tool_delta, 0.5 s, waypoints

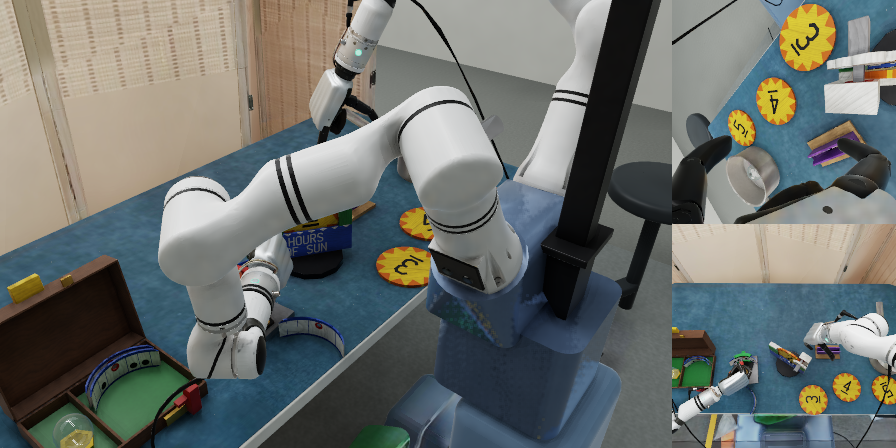R 37 528 1108, 54 84 2, -83 54 -12, 96, tips 0 73 142, -9 154 157, -18 81 95, -35 85 84, -51 84 72. L -159 649 841, -58 65 49, 60 -6 80, 14, tips 0 94 119, 20 109 154, 26 76 99, 42 76 86, 54 81 69. Camera 762, 0 55 84, 100 0 0

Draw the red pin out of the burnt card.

R500500500500500500507t500500500i500500500 L414424479514513489486t500500500
